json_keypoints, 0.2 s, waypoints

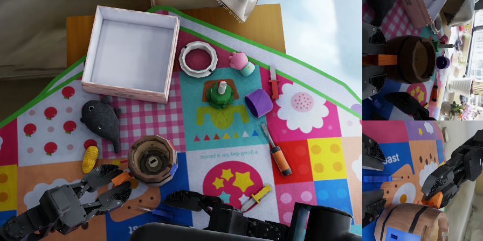R 200 43 24, 28 87 -42, 95 -30 0, 33. L 275 131 67, 41 -78 -48, -88 -47 1, 16. Camera 144 16 1115, 23 -2 -97, -9 -100 0
{"right": {"points": [167.3, -61.0, 73.8, 174.9, 51.1, 23.8, 225.8, 34.8, 23.6]}, "left": {"points": [225.3, 224.1, 124.3, 258.7, 122.2, 67.5, 290.5, 139.3, 67.1]}}

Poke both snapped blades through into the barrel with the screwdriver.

{"right": {"points": [159.6, -90.6, 89.1, 167.9, 20.2, 36.2, 219.3, 2.4, 35.0]}, "left": {"points": [236.5, 231.2, 138.8, 267.9, 129.6, 82.3, 286.3, 137.3, 82.2]}}
